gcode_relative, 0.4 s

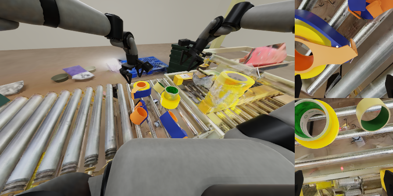R 535 -162 225, -5 37 -93, 99 15 0, 89. L 482 129 166, -1 -2 -100, -83 55 0, 89. Base. Camera 60 61 417, 72 -2 -69, 0 -100 2

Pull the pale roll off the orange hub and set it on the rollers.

T1 G91 G1 X0.0 Y0.0 Z0.0 A0.0 B0.0 C0.0 S90.0
T2 G91 G1 X-1.1 Y-3.2 Z15.7 A-0.2 B-1.0 C-0.4 S90.0
